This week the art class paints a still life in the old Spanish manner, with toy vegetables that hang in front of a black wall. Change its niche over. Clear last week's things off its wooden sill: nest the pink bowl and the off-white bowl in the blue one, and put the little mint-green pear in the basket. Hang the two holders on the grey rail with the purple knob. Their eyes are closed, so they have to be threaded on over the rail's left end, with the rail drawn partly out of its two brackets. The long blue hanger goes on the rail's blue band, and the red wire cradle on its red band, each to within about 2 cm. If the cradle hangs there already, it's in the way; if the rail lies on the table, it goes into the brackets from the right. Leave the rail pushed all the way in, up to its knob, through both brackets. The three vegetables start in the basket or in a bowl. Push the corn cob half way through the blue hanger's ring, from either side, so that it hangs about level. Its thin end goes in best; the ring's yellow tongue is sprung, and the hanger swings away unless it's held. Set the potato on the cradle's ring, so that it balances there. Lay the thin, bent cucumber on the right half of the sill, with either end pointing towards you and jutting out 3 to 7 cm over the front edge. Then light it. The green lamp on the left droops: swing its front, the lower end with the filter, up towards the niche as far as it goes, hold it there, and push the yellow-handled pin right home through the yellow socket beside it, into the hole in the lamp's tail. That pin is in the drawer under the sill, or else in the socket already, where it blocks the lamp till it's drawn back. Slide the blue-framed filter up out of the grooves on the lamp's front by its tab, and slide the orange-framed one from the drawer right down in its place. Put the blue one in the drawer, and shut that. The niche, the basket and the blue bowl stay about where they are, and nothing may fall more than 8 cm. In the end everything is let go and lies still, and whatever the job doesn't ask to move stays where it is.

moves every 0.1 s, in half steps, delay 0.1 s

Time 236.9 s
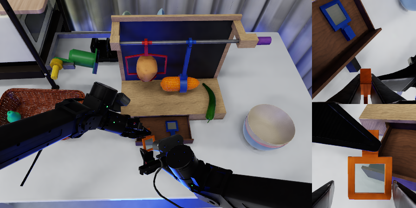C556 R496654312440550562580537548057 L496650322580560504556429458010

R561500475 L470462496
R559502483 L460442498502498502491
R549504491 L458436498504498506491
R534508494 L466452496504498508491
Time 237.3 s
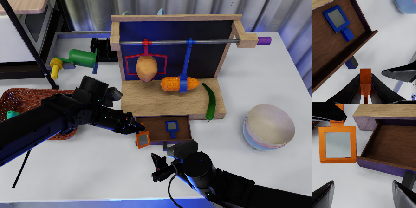C556 R504652308440549563580538547057 L491644323580560506557429458010

R524500503499504490493 L474456505509494517491
R519492511497508484493 L475454513517488525491
R525500525497516476481 L477444521524484531491
R532516536498520470484 L479446521524484533491
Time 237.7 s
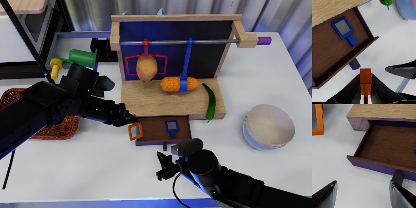C556 R508650309444552564582534545048 L486631325573567517565440454010

R536548538498522464476 L477452523522482533491
R536562538500522464484 L475452525524480533491
R530572532500522464478 L472452531526478531491
R524570529502520466486 L470452534526476531491
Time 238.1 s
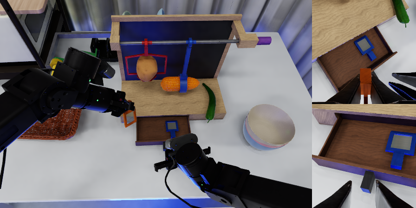C556 R513658315463563569592517534019 L483621329557574535580462453010

R519556521503516474484 L468454538524474529491
R515544515503514478491 L468452538524474529491
R512522509503510488500 L466452538527474527491
R510510505502506494500 L466452538527474527491
